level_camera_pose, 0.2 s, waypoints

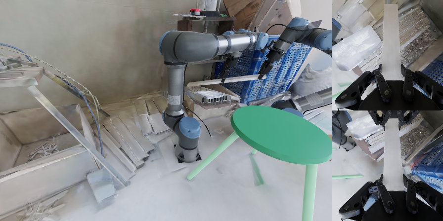R 606 287 859, -25 96 12, 41 0 91, 60. L 416 344 950, -17 98 8, 42 0 91, 59. Camera 667, 0 54 84, 100 0 0
R651572465475596512541500591060 L604586487483598508542500591059

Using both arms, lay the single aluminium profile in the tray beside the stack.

R653573466476596513545500589020 L607587491484598508546500589019
